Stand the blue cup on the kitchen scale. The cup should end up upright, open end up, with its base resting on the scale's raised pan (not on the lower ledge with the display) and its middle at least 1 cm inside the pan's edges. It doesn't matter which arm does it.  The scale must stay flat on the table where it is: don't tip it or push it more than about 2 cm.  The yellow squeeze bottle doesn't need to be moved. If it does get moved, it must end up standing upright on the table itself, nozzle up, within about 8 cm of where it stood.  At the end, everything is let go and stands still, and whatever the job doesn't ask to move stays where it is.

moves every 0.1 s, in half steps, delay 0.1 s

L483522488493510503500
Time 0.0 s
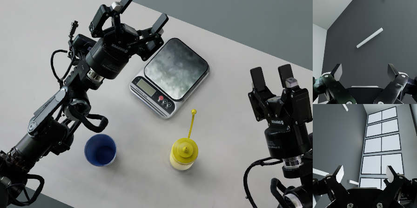C577 R547694314472466590531408475089e554743200 L496699345561446558427432513088e414746261

L466544476484520508500
L461544479486516507500
L462542476486516509500
L459548471485520510500
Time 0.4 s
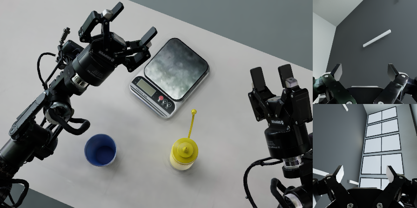C577 R547694314472466590531408475089e554743200 L492706341568453556431432525088e407747259

L456548473485516510500
L457548472485514510500
L457548467485516510500
L455552466484516512500
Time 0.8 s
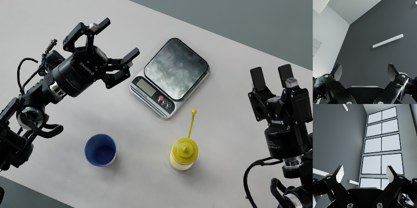C577 R547694314472466590531408475089e554743200 L483716334579464550441432544088e393746253

L473532480491510509500
L473532477491508509500
L466540467486512509500
L456552464483514511500
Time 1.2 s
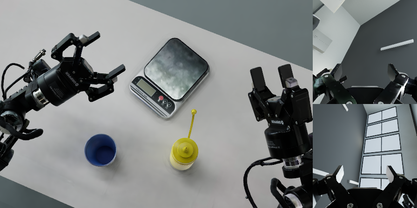C577 R547694314472466590531408475089e554743200 L477723328585473546450434555088e384742249

L469536477488510508500
L471536476489508510500
L466542467487510511500
L459552462484512512500
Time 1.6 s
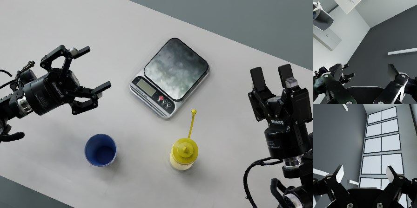C577 R547694314472466590531408475089e554743200 L471730323589481541457436564088e377738246

L472536474488508508500
L472536474489508510500
L467544465485510510500
L461554461482510513500
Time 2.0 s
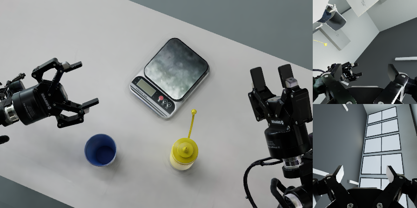C577 R547694314472466590531408475089e554743200 L465738316593491536466440573088e371733242

L474540473487506511500e475462499
L475540472486506509500e475458503
L471548463483510511500
L467558458480510514500
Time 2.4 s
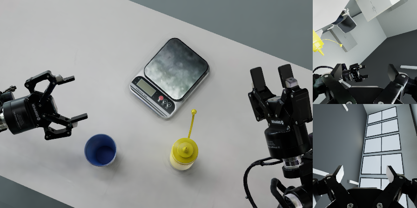C577 R547694314472466590531408475089e554743200 L458748309595502530475448582088e365725241

L475540472487506511500
L477540471486504509500
L475550463483506511500e488466508
L472560456479508512500e488462512
